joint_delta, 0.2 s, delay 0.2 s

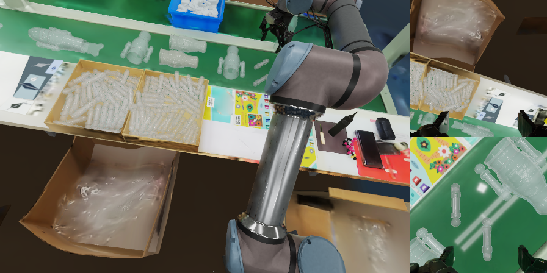R joints 66 -38 44 -95 -89 40, 804 -517 125, -1 0 -100, 90 44 -1, 85. L joints 72 -126 112 -103 -81 -16, 377 370 423, 49 1 -87, -2 100 0, 88. Camera 75 2 757, 45 -19 -87, -21 -97 11

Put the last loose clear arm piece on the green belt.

R500494496506499500502 L500500500500500500501
